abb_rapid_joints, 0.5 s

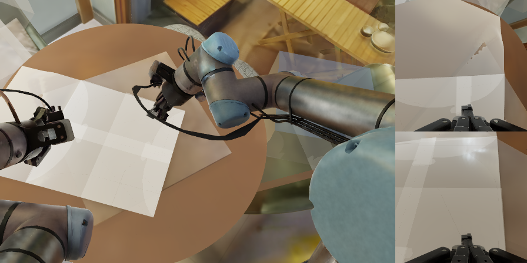R joints 86 -65 110 -141 -63 121, 593 -92 47, 11 44 -89, 85 -51 -14, 0. L joints 65 -76 127 -174 -95 99, 569 155 116, 46 -32 -83, 68 -48 56, 1. Camera 217 52 751, 36 -31 -88, -36 -91 18
T_ROB_R: MoveAbsJ [86.3,-65.0,110.2,-141.2,-63.3,120.9], vmax, fine, tool0;
T_ROB_R: g_MoveTo 0.0;
T_ROB_L: MoveAbsJ [64.9,-76.5,127.0,-174.2,-95.0,98.9], vmax, fine, tool0;
T_ROB_L: g_MoveTo 0.5;

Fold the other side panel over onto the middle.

T_ROB_R: MoveAbsJ [86.3,-64.9,110.3,-140.9,-63.5,120.8], vmax, fine, tool0;
T_ROB_L: MoveAbsJ [74.6,-67.1,108.4,-147.4,-101.1,110.6], vmax, fine, tool0;
T_ROB_L: g_MoveTo 0.0;
